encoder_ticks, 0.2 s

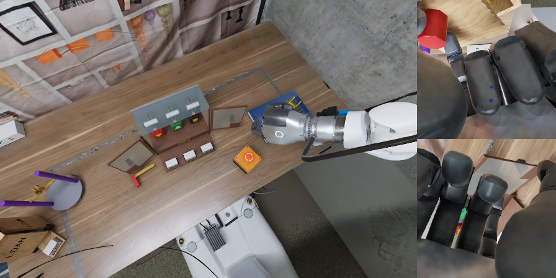R joints -59 -69 18 -130 -66 58 24, 482 -262 254, 65 -36 -67, -48 -88 -1, 42, tips -53 -133 240, -50 -187 240, -11 -127 172, 11 -127 167, 23 -134 139. L joints 67 57 -30 -90 18 -1 -40, 529 564 235, 15 -20 -97, 82 57 1, 20, tips -69 150 219, -70 180 220, -32 148 128, -13 151 125, 2 166 111. Camera 351 12 776, 29 -16 -94, -47 -88 0
1376,1263,2252,569,1295,2708,2321,42,-53,-133,240,-50,-187,240,-11,-127,172,11,-127,167,23,-134,139,2807,2700,1712,1022,2250,2039,1597,20,-69,150,219,-70,180,220,-32,148,128,-13,151,125,2,166,111

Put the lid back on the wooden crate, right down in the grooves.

1376,1263,2252,569,1295,2708,2321,44,-53,-133,240,-50,-186,240,-11,-127,172,11,-127,167,23,-134,139,2792,2705,1722,1038,2246,2030,1601,0,-69,149,219,-70,180,220,-32,148,128,-13,151,125,2,166,111
